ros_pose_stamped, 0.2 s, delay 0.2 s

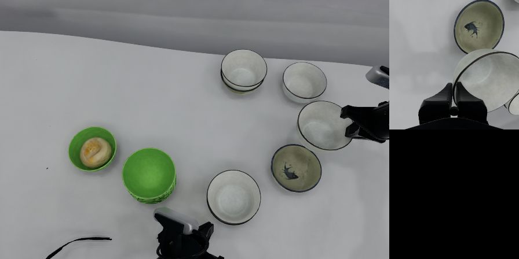R 458 -304 160, 17 19 -97, 15 97 22, 4. L 245 -30 49, 65 -49 -58, 29 87 -40, 0. Camera 163 -7 751, 40 4 -91, 11 -99 0
right_pose: {position: {x: 0.4576, y: -0.3043, z: 0.1599}, orientation: {x: 0.082, y: 0.988, z: 0.104, w: 0.076}}
right_gripper: {position: 0.0043}
left_pose: {position: {x: 0.2453, y: -0.0301, z: 0.0493}, orientation: {x: 0.055, y: 0.887, z: -0.251, w: 0.384}}
left_gripper: {position: 0.0000}

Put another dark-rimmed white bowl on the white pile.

right_pose: {position: {x: 0.4235, y: -0.2658, z: 0.1725}, orientation: {x: 0.064, y: 0.990, z: 0.105, w: 0.064}}
right_gripper: {position: 0.0000}
left_pose: {position: {x: 0.2452, y: -0.0301, z: 0.0491}, orientation: {x: 0.055, y: 0.887, z: -0.251, w: 0.384}}
